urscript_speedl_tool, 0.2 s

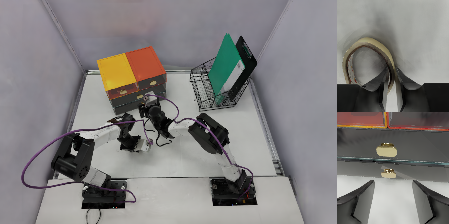R -120 859 580, -44 15 88, 89 0 45, 63. L -191 954 356, 32 94 -9, -25 -1 -97, 9. Camera 970, 0 85 53, 100 0 0

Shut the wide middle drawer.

speedl(in_tool([0.001, -0.002, 0.002, 0.00, 0.00, 0.00]), a=5) # right
rq_move(81) # right
speedl(in_tool([0.005, 0.005, -0.026, -0.05, -0.03, -0.02]), a=5) # left
rq_move(255) # left
